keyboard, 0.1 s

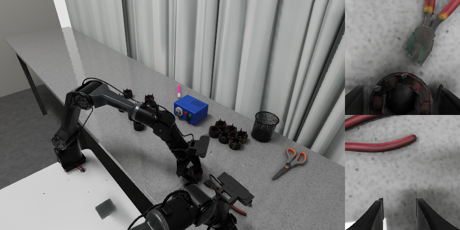R 141 575 297, 40 87 30, 61 0 -79, 28. L 82 599 474, 48 87 -14, -31 2 -95, 62. Camera 626, 0 60 80, 100 -1 0

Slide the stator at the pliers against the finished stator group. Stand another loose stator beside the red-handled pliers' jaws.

R> x1 L> a3 r8 w2
